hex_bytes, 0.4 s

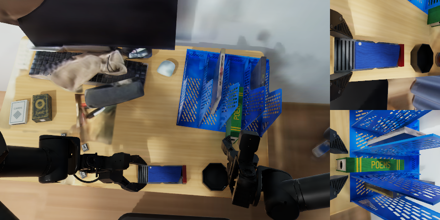R 235 947 229, 10 76 65, 99 -1 -15, 41. L -78 1054 134, 64 77 0, 0 0 -100, 64. Camera 1071, 0 94 34, 100 0 0

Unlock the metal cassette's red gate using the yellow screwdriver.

8469176278E35DA5CE9CF804803803800800800C90
